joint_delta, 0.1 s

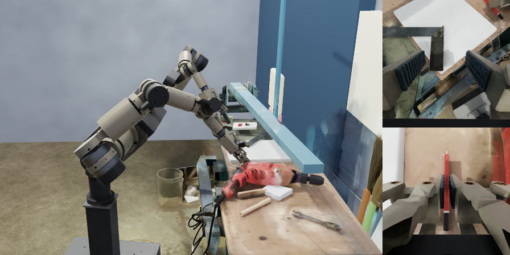R joints 84 113 105 58 -31 32 49, 728 -119 20, 67 1 -74, 1 -100 0, 6. L joints -102 78 14 -108 -108 59 -68, 605 138 109, 54 -29 -79, -48 -88 0, 57. Base. Camera 693 -1762 782, -12 93 -34, 99 13 0

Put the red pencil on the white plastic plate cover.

R501512523425516578476494 L500500500500500500500501 B500500500
